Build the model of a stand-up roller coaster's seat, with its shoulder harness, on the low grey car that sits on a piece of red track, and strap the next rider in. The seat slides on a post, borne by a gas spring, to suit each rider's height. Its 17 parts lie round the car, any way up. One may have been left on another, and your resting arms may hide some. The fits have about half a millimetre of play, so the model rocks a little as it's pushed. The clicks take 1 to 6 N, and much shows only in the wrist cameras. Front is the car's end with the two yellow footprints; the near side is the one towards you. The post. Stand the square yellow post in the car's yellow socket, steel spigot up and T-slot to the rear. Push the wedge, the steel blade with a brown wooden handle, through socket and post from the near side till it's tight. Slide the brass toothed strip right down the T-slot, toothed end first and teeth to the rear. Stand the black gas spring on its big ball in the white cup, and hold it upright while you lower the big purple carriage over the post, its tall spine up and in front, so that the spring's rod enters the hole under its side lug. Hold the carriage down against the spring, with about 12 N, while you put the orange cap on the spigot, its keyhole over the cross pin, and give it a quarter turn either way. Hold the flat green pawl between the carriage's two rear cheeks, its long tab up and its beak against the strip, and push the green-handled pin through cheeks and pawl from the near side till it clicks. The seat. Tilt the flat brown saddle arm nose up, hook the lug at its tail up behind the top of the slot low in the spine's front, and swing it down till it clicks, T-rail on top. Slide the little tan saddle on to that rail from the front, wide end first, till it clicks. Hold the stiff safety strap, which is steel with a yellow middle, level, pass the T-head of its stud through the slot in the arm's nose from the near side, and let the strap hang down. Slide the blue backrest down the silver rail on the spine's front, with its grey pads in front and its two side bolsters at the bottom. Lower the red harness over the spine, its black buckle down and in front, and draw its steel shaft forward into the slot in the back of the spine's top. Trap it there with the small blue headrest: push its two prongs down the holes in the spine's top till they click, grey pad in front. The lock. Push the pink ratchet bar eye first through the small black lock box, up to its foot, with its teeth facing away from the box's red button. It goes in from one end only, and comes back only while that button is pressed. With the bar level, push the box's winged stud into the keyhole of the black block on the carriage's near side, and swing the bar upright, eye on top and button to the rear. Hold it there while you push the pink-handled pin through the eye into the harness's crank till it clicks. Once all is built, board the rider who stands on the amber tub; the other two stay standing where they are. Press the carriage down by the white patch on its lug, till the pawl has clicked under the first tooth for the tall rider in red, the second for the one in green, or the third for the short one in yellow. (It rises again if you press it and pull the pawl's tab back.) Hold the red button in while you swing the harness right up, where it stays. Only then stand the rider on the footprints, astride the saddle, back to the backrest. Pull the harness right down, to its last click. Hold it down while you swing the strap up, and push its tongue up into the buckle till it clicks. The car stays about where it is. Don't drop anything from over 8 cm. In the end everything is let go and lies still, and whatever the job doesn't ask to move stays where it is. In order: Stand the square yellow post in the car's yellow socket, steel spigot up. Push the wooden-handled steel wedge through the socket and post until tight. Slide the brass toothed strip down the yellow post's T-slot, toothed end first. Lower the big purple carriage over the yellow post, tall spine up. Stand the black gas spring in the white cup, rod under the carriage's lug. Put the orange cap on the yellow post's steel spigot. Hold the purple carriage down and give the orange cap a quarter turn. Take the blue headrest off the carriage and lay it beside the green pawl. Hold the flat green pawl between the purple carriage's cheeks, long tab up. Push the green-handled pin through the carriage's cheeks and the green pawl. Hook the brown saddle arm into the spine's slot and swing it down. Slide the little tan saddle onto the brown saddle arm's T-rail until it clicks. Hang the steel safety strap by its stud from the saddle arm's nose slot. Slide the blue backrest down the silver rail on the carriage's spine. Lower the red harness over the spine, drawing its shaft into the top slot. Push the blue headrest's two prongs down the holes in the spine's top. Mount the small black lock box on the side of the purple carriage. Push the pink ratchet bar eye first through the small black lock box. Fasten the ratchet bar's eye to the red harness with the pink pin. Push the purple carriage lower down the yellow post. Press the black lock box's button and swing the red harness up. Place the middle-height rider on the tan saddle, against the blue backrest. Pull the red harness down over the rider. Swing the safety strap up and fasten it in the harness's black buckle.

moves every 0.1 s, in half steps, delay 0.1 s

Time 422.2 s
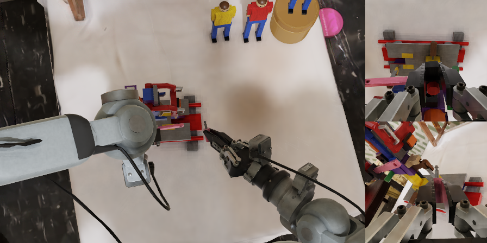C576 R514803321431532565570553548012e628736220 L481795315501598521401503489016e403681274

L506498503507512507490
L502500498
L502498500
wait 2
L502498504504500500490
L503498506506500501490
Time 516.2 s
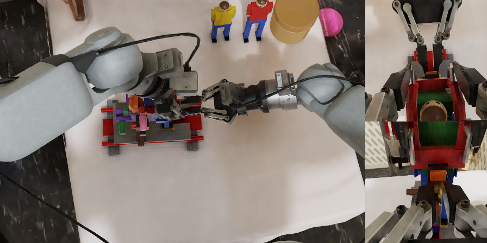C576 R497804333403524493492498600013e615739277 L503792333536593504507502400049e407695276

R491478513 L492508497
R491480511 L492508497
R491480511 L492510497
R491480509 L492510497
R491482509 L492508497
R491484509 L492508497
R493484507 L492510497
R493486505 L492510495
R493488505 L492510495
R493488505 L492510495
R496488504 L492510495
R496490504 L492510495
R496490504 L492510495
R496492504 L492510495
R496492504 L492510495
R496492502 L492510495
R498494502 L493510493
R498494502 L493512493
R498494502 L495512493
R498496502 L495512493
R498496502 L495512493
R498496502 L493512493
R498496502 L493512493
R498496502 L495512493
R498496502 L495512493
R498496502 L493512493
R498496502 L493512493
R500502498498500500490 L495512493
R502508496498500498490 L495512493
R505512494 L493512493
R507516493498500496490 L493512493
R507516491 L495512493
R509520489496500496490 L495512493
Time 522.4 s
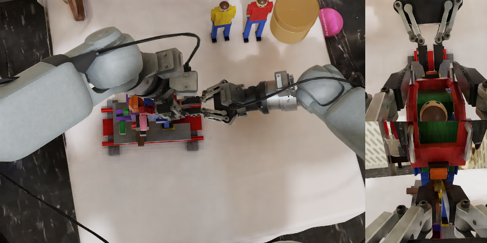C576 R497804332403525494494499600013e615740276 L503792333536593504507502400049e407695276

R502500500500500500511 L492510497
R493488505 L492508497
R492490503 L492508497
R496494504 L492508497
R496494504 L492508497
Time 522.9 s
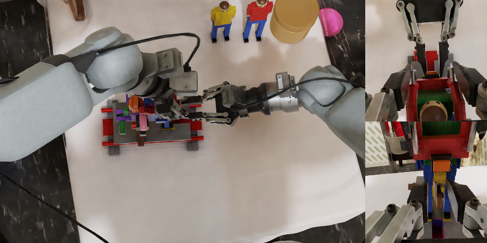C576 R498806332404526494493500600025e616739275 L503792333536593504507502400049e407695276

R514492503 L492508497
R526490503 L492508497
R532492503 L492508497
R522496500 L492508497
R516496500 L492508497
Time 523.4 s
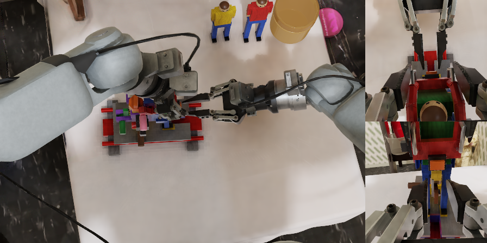C576 R503804333404526494494499600025e618738275 L503792333536593504507502400049e407695276

R514496499 L492508497
R516496500 L492508497
R514496499 L492508497
R516496500 L492508497
R516496500 L492508497
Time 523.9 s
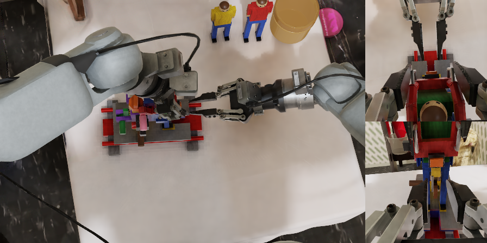C576 R506803333404526494494499600025e620737274 L503792333536593504507502400049e407695276

R510498499e501504490 L492508497
Re497506492 L492508497
L492508497
L492508497
L492508497
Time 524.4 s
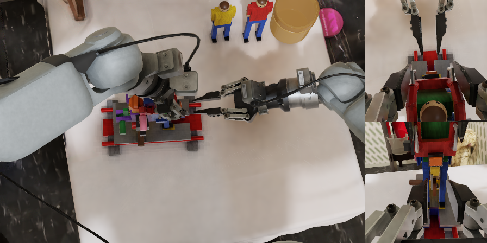C576 R507803333404526494494499600025e620737273 L503792333536593504507502400049e407695276

L492508497
L492508497
L492508497
L492508497
L492508497
L492508497
L492508497
L492508497
L496504500
L500500500500500500490
L500500500500500500527
L498500500500500500527e502488504
L498500500500500500524e502488504
L500496504500500500509
L504494504
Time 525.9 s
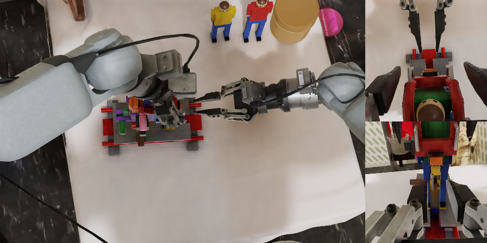C576 R507803333404526494494499600025e620737273 L503793333535594504507501400074e407694276

L504496504
L502496502
hold
L490470499
L480446498
L476432502
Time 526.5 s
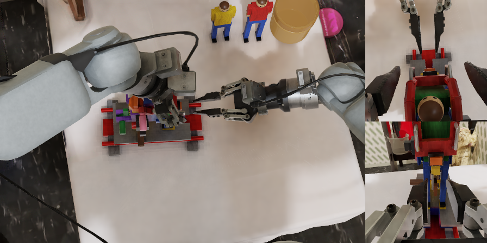C576 R507803333404526494494499600025e620737273 L501788333536593503507501400074e406691276

L478436500e481436492
L486462499e490450497
L490488501
L496504496
L498504496
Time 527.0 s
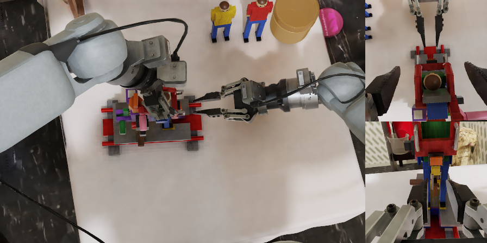C576 R507803333404526494494499600025e620737273 L498779333536593504507501400074e403683274

hold
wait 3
L512472505510496497487
L521446510519490496487
L537432490525486492478
L545434472529484491485e478432478
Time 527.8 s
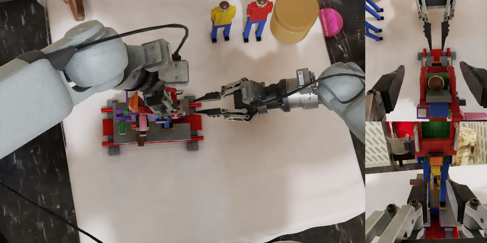C576 R507803333404526494494499600025e620737273 L502771335538591518516513402059e400682270

L529482447527488495476e475462471
L510528435524490496483
L505548432515490495489
L504554436515490495481e484532476
L499556450519490494483e490528481
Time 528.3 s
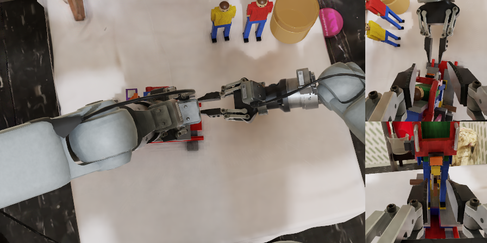C576 R507803333404526494494499600025e620737273 L505773326538581543529534411032e394683262

L494560443513492495488
L489562449515490495484
L490562455519488494487e499550486
L489566451515488495492e505544494
L486568456515490495493
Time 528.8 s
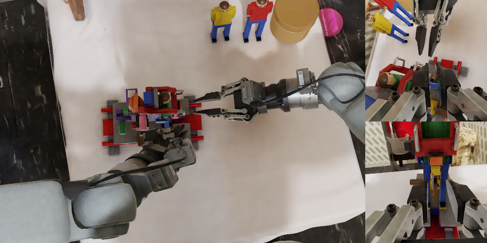C576 R507803333404526494494499600025e620737273 L502787316536571561539547421006e393694257

L484568462519488494495
L477572466515488495500
L475574467514488497500
L470572479519486496500
L472572475515488495500
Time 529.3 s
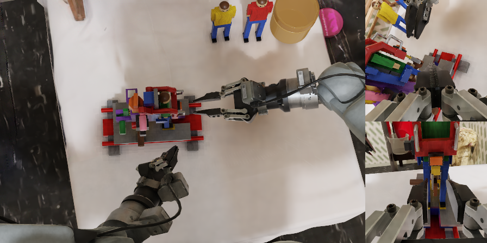C576 R507803333404526494494499600025e620737273 L498800310533555576551558436000e395709253

L466570483516488498500
L463568492520488498500
L463568492516488498500
L462560500516488498500
L463548510516490498500
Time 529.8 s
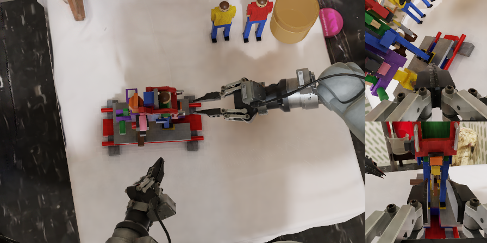C576 R507803333404526494494499600025e620737273 L489814308526541587560564452000e400723247

L464544515514492499500
L469534513512492499500
L483522508508496499500e510526477
L487516509506496501500e506520477
L483512512506494499500
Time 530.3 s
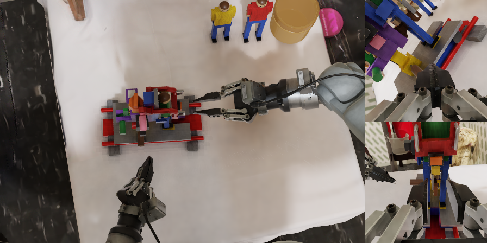C576 R507803333404526494494499600025e620737273 L483821311522532592563567461000e405731244

L483512512506496499500
L487510511506498501500
L489508509506498501500
L491508509506498499500e506516480
L489510509504496498500e504516476
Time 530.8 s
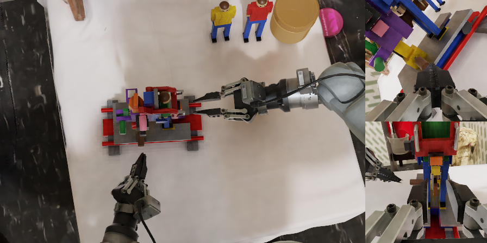C576 R507803333404526494494499600025e620737273 L481823313520527594565568467000e406733242

L487510507
L494504503
hold
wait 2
L497502510
L494502518
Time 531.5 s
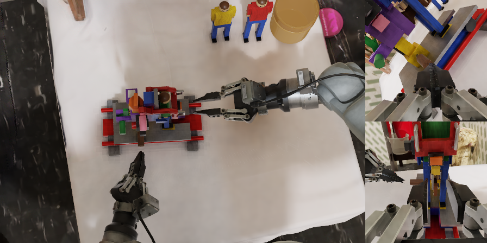C576 R507803333404526494494499600025e620737273 L479824314519526595566568468000e407735240

L494500518
L496496516
L499496514
L496494516502500500500e499504490
L496494516e499504488
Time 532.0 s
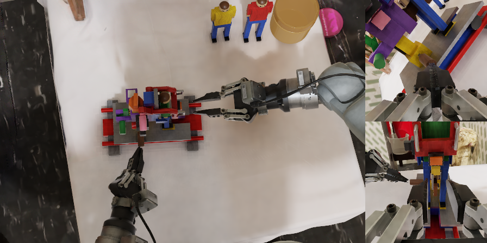C576 R507803333404526494494499600025e620737273 L479824317519527594566568467000e406734240

L492494515504498500500
L494492518
L494492516
L494492516
L495492514
L495492514
L495492514
L495492514
L495494514
L495494514
L495494514
L495494512
L495494512
L495494512
L495492512
L496496498
L498500482500500500500
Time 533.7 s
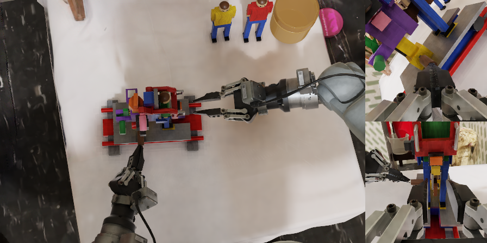C576 R507803333404526494494499600025e620737273 L478824317519526595566568468000e406735238

L496496461
L497494447
L502498444
L502498458e489502467
L501500466e491502465
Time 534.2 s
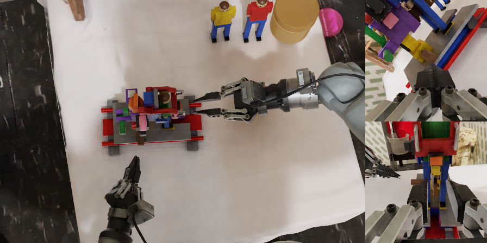C576 R507803333404526494494499600025e620737273 L477821309519525595566569469000e404734234

L499500470
L503498474
L502498478
L502500478
L502500476
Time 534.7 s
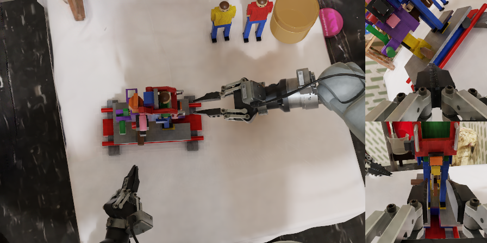C576 R507803333404526494494499600025e620737273 L476821305519525595566569469000e402734229

L502500476e495502471
L504500478e495502469
L499504486
L503502492
L505502494
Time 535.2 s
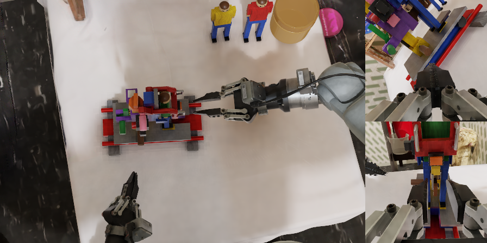C576 R507803333404526494494499600025e620737273 L476820302519525595566569469000e402734226

L505502494
L505502494
L505502494
L502502496
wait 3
L502500498500500500540
L500500498500500500540
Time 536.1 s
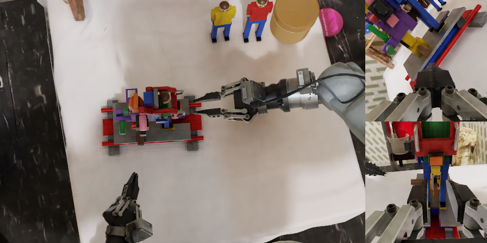C576 R507803333404526494494499600025e620737273 L476821301519526595566568468007e402734226

L500500500500500500533
L500498500500500500514
hold
hold
hold
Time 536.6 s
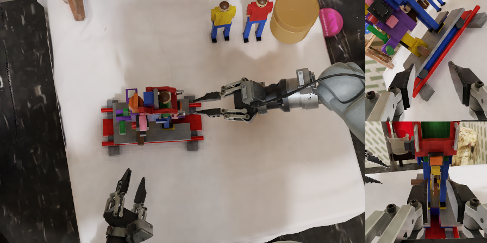C576 R507803333404526494494499600025e620737273 L476821301519526595566568468040e402734226

hold
hold
hold
hold
hold
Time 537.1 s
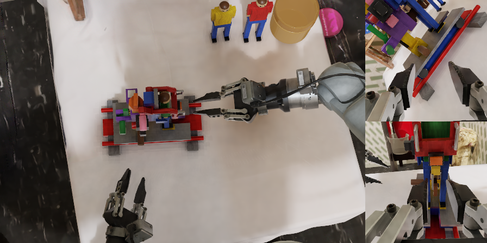C576 R507803333404526494494499600025e620737273 L476821301519526595566568468040e401734226

hold
hold
hold
hold
hold
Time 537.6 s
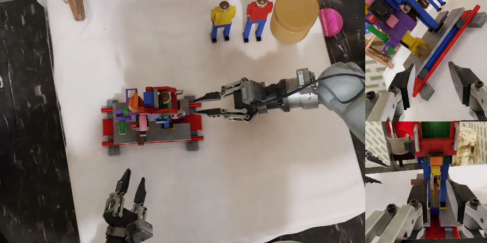C576 R507803333404526494494499600025e620737273 L476821301519526595566568468040e401734226

done
